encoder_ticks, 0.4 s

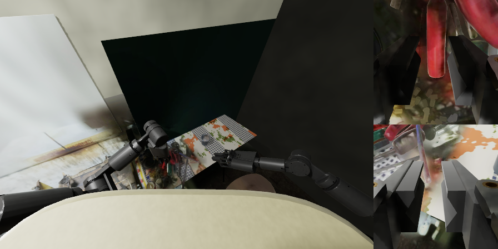R joints -78 41 56 -118 65 42 -22, 459 -159 149, 44 69 -58, 85 -53 0, 14. L joints -115 -106 138 -80 -7 105 -43, 487 144 40, 5 -2 -100, -15 -99 1, 22. Torso joints 265. Base. Camera 115 -1 771, 68 0 -73, 0 -100 0
1161,2511,2684,704,2790,2531,1797,14,744,839,3620,1142,1971,3246,1559,22,265,0,0,2048

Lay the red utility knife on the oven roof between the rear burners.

1161,2511,2684,704,2790,2531,1797,15,746,869,3650,1149,1942,3214,1532,24,265,0,0,2048
